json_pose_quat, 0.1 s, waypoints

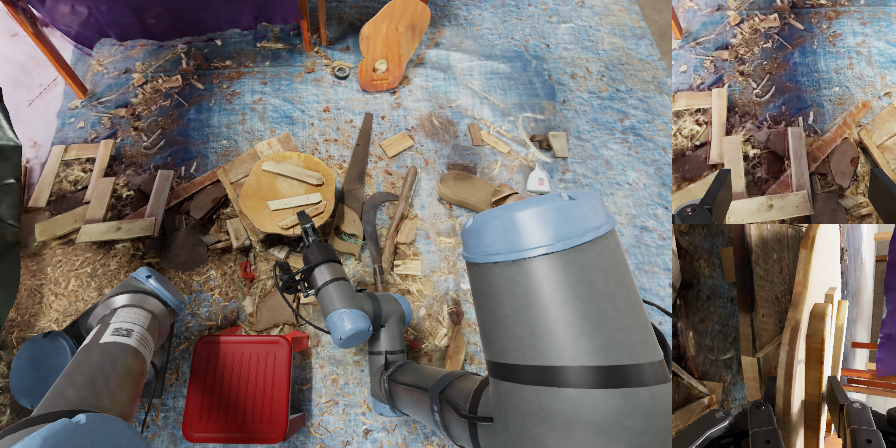R 318 91 109, 83 37 -42, 40 14 91, 35. L 375 528 467, 45 -2 -89, 0 -100 3, 87. Camera 69 2 814, 32 1 -95, 1 -100 -1
{"right": {"position": [0.318, 0.091, 0.109], "rotation": [0.284, 0.471, 0.700, 0.456], "gripper": 0.035}, "left": {"position": [0.375, 0.528, 0.467], "rotation": [0.014, 0.972, 0.006, 0.232], "gripper": 0.087}}

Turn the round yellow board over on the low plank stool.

{"right": {"position": [0.323, 0.091, 0.139], "rotation": [0.280, 0.471, 0.705, 0.450], "gripper": 0.000}}
